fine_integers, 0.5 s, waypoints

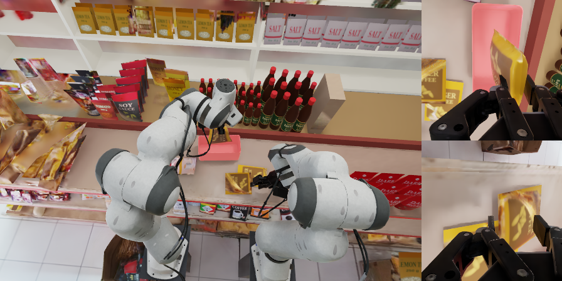R 280 -162 73, -3 58 -82, -4 82 58, 51. L 484 37 254, 12 3 -99, 99 12 12, 25. Camera -153 39 1250, 50 3 -87, 7 -100 1
27987,-16157,7292,730,-29737,-9449,5124,48379,3655,25437,20325,23015,1538,2505

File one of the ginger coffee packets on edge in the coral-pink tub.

27969,-16175,7306,744,-29740,-9453,5059,49697,3581,19227,20716,22656,1803,0
